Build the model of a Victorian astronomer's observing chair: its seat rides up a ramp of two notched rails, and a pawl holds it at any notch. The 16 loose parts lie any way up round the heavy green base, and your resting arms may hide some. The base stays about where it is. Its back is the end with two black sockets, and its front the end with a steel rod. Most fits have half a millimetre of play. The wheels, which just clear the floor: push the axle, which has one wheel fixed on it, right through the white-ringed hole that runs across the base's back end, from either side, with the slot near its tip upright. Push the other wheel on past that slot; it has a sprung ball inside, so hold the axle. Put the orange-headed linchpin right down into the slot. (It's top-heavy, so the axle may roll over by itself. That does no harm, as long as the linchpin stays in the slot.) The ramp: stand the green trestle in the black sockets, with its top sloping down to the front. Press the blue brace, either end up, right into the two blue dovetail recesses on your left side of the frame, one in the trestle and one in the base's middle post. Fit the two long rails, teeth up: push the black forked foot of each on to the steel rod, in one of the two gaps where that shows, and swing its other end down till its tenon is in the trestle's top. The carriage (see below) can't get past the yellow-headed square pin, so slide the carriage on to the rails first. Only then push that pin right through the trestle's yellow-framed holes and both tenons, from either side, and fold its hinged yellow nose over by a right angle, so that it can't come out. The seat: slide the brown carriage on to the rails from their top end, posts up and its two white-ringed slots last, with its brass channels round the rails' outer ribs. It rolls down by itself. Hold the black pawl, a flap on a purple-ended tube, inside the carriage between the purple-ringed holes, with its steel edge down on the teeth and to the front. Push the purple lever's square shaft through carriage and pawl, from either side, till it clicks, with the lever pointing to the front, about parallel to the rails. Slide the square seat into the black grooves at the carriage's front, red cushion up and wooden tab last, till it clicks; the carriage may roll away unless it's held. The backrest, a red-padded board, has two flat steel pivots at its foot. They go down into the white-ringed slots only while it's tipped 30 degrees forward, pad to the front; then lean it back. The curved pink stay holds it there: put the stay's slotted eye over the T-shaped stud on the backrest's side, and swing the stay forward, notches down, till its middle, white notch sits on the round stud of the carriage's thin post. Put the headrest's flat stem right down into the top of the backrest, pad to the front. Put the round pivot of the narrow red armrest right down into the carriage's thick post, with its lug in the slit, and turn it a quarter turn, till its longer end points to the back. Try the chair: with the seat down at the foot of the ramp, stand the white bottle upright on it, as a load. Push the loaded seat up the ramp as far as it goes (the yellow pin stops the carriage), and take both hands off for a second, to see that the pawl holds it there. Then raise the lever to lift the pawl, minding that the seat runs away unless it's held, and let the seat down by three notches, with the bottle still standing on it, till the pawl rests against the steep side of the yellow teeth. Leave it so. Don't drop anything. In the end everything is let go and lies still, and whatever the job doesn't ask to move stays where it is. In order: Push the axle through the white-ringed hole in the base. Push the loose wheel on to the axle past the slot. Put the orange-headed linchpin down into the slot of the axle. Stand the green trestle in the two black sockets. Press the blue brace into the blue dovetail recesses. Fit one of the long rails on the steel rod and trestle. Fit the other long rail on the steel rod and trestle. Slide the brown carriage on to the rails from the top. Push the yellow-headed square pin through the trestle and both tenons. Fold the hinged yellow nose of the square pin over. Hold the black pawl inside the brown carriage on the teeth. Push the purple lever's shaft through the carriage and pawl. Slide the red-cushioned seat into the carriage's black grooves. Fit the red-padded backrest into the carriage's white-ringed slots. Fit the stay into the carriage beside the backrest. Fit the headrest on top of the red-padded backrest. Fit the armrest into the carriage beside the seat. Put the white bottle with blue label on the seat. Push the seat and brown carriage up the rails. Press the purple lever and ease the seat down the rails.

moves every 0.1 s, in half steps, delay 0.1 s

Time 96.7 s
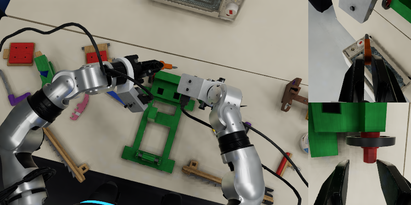C575 R529695311483591538529468590032e541649248 L502660314572559538433574512008e433642271

R496482509505496497500 L491534506514504542493
R496482509505496497500 L488530509514502542493
R496482509505498497500 L484528510516502542493
R496482511505498497500 L480524513515502540493
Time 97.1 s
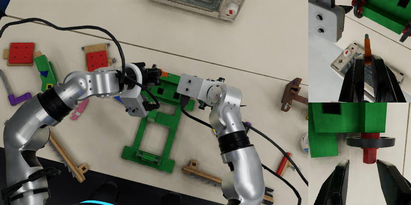C575 R528695311482591538529468590032e541649248 L500668313555573539417552520008e437641272

R498482511505498497500 L479520515515502540493
R498482511505498497500 L477514517517500541493
R498482511505498497500 L474512520519500541493
R498482511505498497500 L470506521519500541493
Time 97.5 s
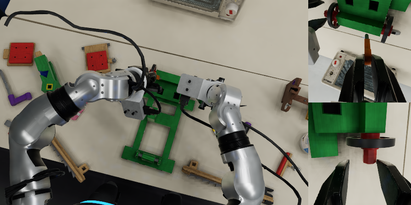C575 R528695311482591538529468590032e541649248 L497674314536582544407527526008e440639273

R498482511505498497500 L468502524519500541493
R498482511505498497500 L479504525517498529493e519500502
R498482511505498497500 L487506525512496516493e515508503
R497486507505498497500 L493504524510496506493
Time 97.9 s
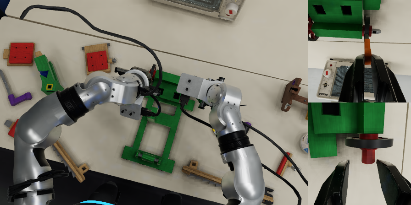C575 R528694311483591539528467590032e541648249 L493678315521584550405506530008e443638273

R499490504 L493500524509494504493
R498494502 L491508523507494505493
R500496502 L488514521506492507493
R500496502 L486518522504492507493
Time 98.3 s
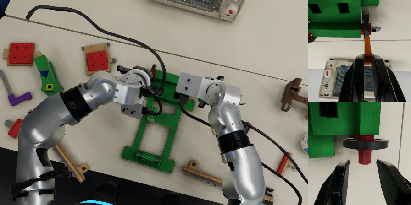C575 R528693312483590539527466590032e541648249 L494679317520583552405503532008e445640273

L484514522506492507492
L487496525507492503493
R500496502 L487484525508490500493
L487482525508490500493
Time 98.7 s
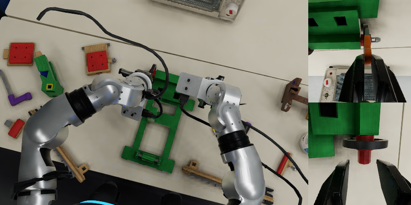C575 R528693312483590540527466590032e541648249 L493684316518585550406500533008e446641273

L489478525510490498493
L489478525510490498493
L489478525510490498493
L489478525510490498493
L489478525510490498493
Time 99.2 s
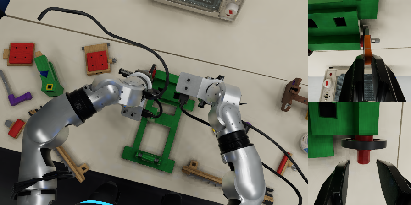C575 R528692312483590540527465590032e541648249 L493684316517585550406500533008e446641273

R499512506500500500495 L489478525508490498493
R496522509500500500495 L487478525508490498493
R498526511 L487478525508490498493
R498524509 L489476525510490498493
R499520504 L489476525510490498493
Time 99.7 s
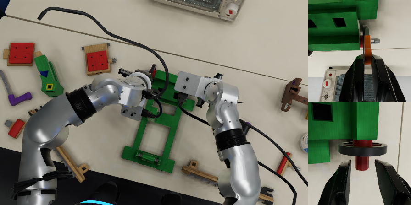C575 R527695314483590541528465589028e539649250 L493684316517585550406500533008e446641273

R501518504 L489476525510490498493
R499518504 L489476525510490498493
R497520505 L491476525510490498493
R499518504 L491478523508490498493
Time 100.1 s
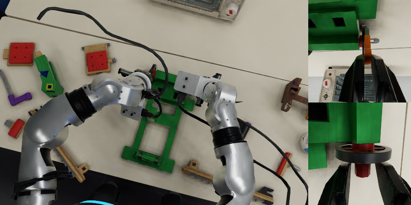C575 R527698315483590541528465589028e537650251 L493684316517585550406500533008e446641273

R498512502 L491478523508490498493
R500508500 L492478520508490498493
R500506498 L494478520508492498493
R498506498 L494478520508492498493
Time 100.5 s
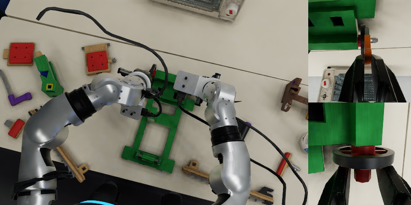C575 R527699315483590541528465589028e535650252 L492683318515584553404499529008e446641273

R498506498 L502484508
R499506496 L505488503
R497504497 L505488503
R498504498 L505488503
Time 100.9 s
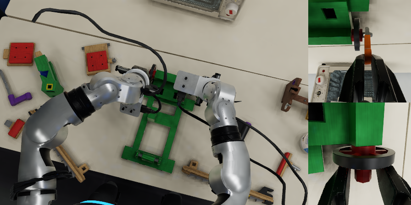C575 R527699316483590541528464589028e535650252 L491683319514583554404498528008e446641273

R500506498 L505488505
R502506498 L505488505
R497504497 L505488503
R497504497 L507488503
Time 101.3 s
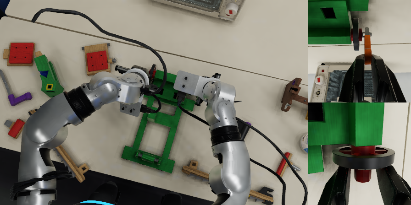C575 R527699316483590541528465589028e535650252 L491683319514583554404498528008e446641273

R497504497 L507488503
R502506498 L507488503
R502506498 L507488503
R502506498 L507488503
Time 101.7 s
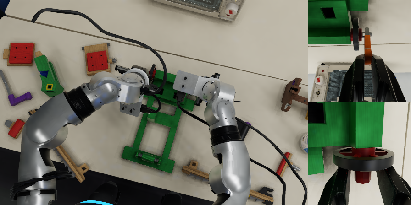C575 R527699316483590541528465589028e535650252 L491683319514583554404498528008e446641273

R497504497 L507488503
R497504497 L507488503
R497504497 L507488503
R500504498 L504490501
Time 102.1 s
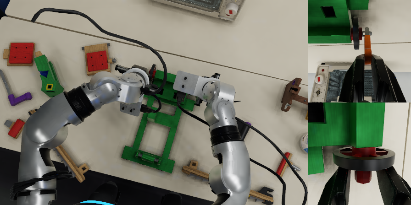C575 R527699315483590541528465589028e535650252 L491682319514583554404498528008e446641273

R500504498 L504494499
R500504498 L504494499
R500504498 L502496502
R500504498 L504496499
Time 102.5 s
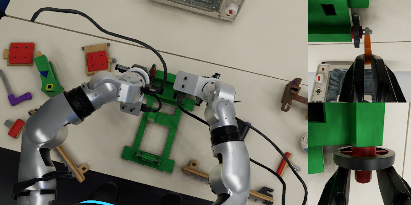C575 R527699315483590541528465589028e535650252 L491682319514583554404498528008e446640273

R500504498 L502496500
R500502498498500500472 L504496499
R500502500500500500472 L504496501
R498500500500500500484 L502496502
R498500500500500500484 L504496499
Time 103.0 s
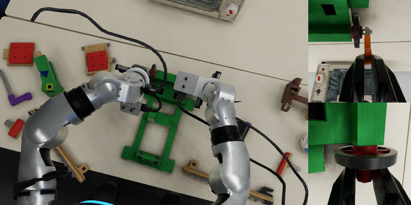C575 R527699315484590540528465590017e535650252 L491682319514583554404499528008e445641273

R498500500500500500484 L502496500
L502496500
L502496500
L502496502
L502496502
L502496500
L504496499
L502496500
L502496502
L504496499
L502496500
L504496499
L504496501
L504496501
L502496500
L502496500
L502494500
L502496500
L504496499
L504496499
L504496499
L504496499
L504496499
L501492506509500496493
L499490513517498494493
L497490515519498494493
L495494515519498494493
L495492515521498493493
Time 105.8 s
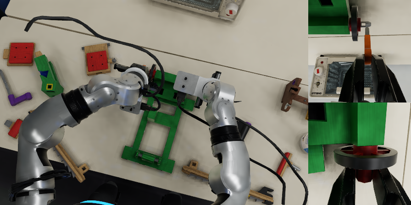C575 R527699315484590540528465590017e535650252 L491680322516576563404499526008e443641273

L495492515521498495493
L498494509514498497493
L499498504506500499493
hold
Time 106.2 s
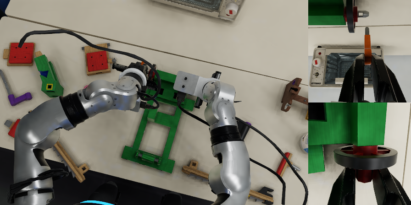C575 R527699315484590540528465590016e535650252 L491678323518570569403499526008e441643273

L497504503
L498504500
L496504501
L496504501
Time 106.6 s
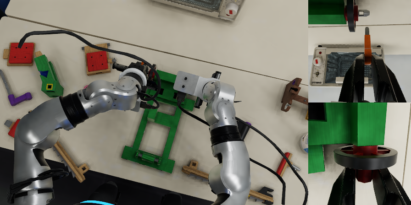C575 R527699315484590540528465590016e535650252 L490678324518570569403499526008e441643273

L496504501
L496504501
L496504501
L496504501
L496504501
L496504501
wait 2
L503504495
L504508491498502498493
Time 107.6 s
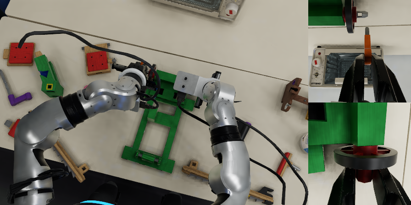C575 R527699315484590540528465590016e535650252 L490679323517570569403499526008e441643273

L508510488498506498493
L510508488496506501493
L510508488496506501493
L506506490
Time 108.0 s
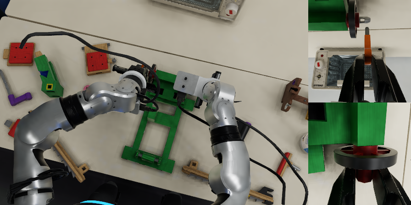C575 R527699315484590540528465590016e535650252 L491680322519571568404499528008e441644273

L505504493
L503504495
L503504495
L503504495
L503504495
L503502495
L503502495
L502502498
L502502498
hold
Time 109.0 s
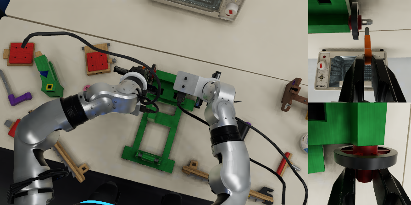C575 R527700315484590540528465590016e535650252 L491681321520571567404499529008e441644273

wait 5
L502502498
L502504500
L502506502
L502508502
L501508504
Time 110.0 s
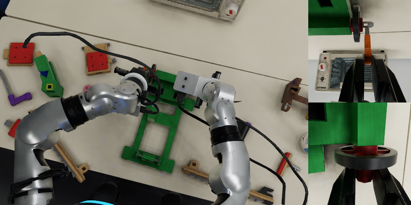C575 R527700315484590540528465590016e535650252 L492682321520572566405499530008e441644273

L499508506
L500508508
L500508508
L500510508
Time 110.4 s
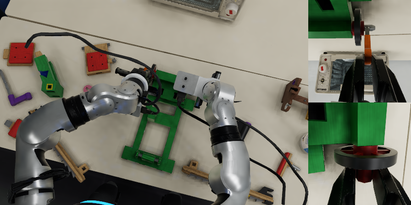C575 R527700315484590540528465590016e535650252 L492683321520572566404500530008e441645273

L499514506
L500518508
L500500500
L500500500
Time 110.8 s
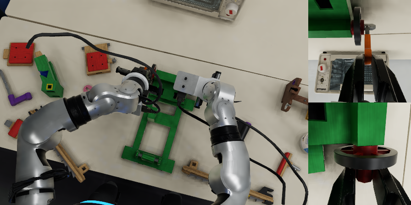C575 R527700315484590540528465590016e535650252 L493683322520571567404500529008e442645273

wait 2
L501500496502502500493
L503496493504504499493
L501498496
L502504498
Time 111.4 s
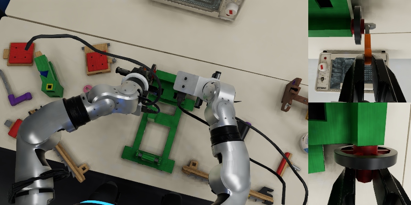C575 R527700315484590540528465590016e535650252 L492683321521571568405500530008e441645273

L501510504
L501514504
L503518503
L505522503
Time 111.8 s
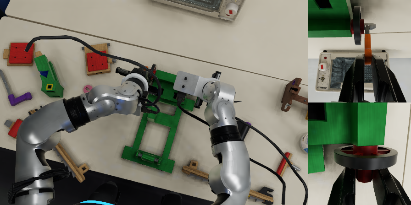C575 R527700315484590540528465590016e535650252 L493683322521570568405499530008e441645273

L500500500
L500500500500500500493
L501502496
hold
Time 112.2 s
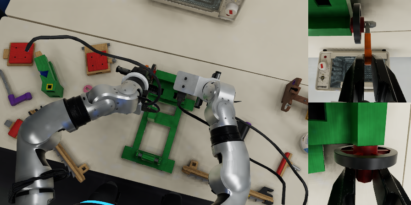C575 R527700315484590540528465590016e535650252 L493683323521569569405500530008e441645273

hold
hold
L499502494504500499493
L495500489509500496493
L496498491510502498493
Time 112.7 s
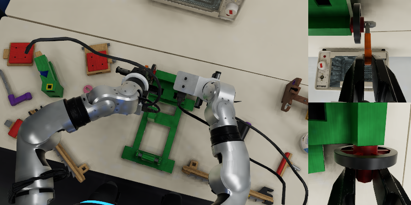C575 R527700315484590540527465590016e535650252 L492683322522567571404501529008e441646273

L499504494506502499493
L499502504
L500504508
L500506510
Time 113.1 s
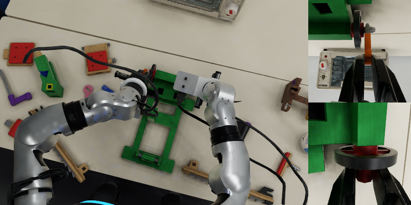C575 R527700315484590540527465590016e535650252 L492685321523567571405500530008e439648272

L501510512
L501510512
L501510512
L500508510
